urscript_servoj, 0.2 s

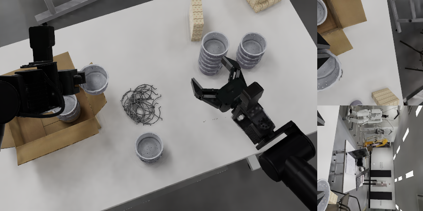R joints -6 -28 24 -82 -28 -18 3, 557 -198 173, 93 36 1, 36 -93 0, 95. L joints -62 31 -46 -73 92 67 26, 600 123 218, 42 -39 -82, -33 -91 27, 7. Camera 152 48 1105, 34 -10 -94, -28 -96 0
servoj([-0.1108, -0.4915, 0.4171, -1.4311, -0.4939, -0.3057, 0.0591]) # right
rq_move(27) # right
servoj([-1.0742, 0.5470, -0.8049, -1.2687, 1.6037, 1.1767, 0.4582]) # left
rq_move(237) # left

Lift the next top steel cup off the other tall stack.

servoj([-0.0958, -0.4741, 0.3896, -1.3849, -0.4828, -0.3348, 0.0038]) # right
rq_move(25) # right
servoj([-1.0888, 0.5772, -0.8139, -1.2583, 1.5728, 1.1860, 0.3952]) # left
rq_move(255) # left
